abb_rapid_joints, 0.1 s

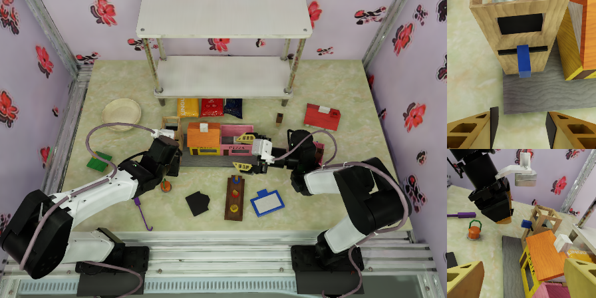R joints 21 90 24 56 -56 -29, 268 -54 163, 21 97 -9, 92 -16 36, 60. L joints -38 74 35 -12 -21 -21, 292 164 95, 69 -4 -73, -11 -99 -5, 39. Camera -166 -4 952, 49 -1 -87, -1 -100 0
T_ROB_R: MoveAbsJ [21.3,89.9,24.3,56.0,-56.2,-29.1], vmax, fine, tool0;
T_ROB_R: g_MoveTo 60.0;
T_ROB_L: MoveAbsJ [-37.7,74.0,35.1,-12.1,-21.4,-21.4], vmax, fine, tool0;
T_ROB_L: g_MoveTo 38.7;

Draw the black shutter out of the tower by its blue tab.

T_ROB_R: g_MoveTo 59.8;
T_ROB_L: MoveAbsJ [-37.4,79.6,35.4,-1.0,-25.5,-24.3], vmax, fine, tool0;
T_ROB_L: g_MoveTo 37.8;
